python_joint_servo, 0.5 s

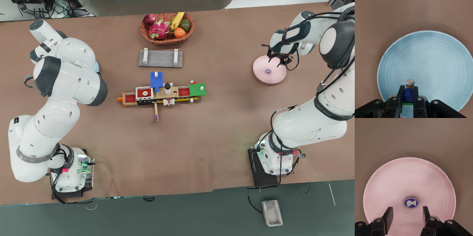R joints -6 8 -7 -143 2 152 28, 465 -627 86, 0 0 -100, -65 -76 0, 48. L joints 106 -54 -104 -128 -69 120 -43, 516 512 77, -1 -7 -100, 100 -4 -1, 13. Camera -203 -15 1121, 34 -2 -94, -8 -100 -1
right.servo_j([-0.098, 0.146, -0.122, -2.493, 0.028, 2.656, 0.481])
right.gripper.move(0.048)
left.servo_j([1.842, -0.943, -1.823, -2.236, -1.201, 2.090, -0.745])
left.gripper.move(0.013)

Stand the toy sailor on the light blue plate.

left.servo_j([1.919, -1.002, -1.955, -2.210, -1.305, 2.152, -0.707])
left.gripper.move(0.000)
